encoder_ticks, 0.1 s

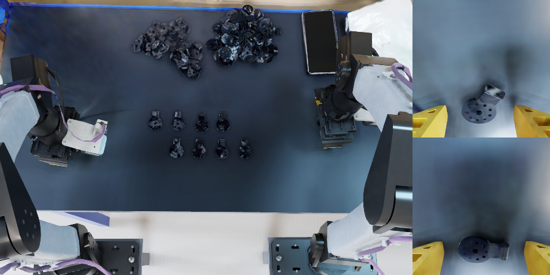R joints -6 99 55 -46 0 81, 276 -260 12, -1 0 -100, -100 -6 1, 64. L joints 13 92 47 -46 -1 112, 235 288 14, -1 1 -100, -99 15 2, 51. Camera 1 -4 854, 28 0 -96, -1 -100 0
1977,3177,2672,1525,2049,2965,64,2201,3094,2583,1527,2041,3322,51

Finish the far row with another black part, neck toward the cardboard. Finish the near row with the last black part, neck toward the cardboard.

1977,3180,2669,1531,2043,2964,28,2200,3097,2580,1534,2043,3322,15
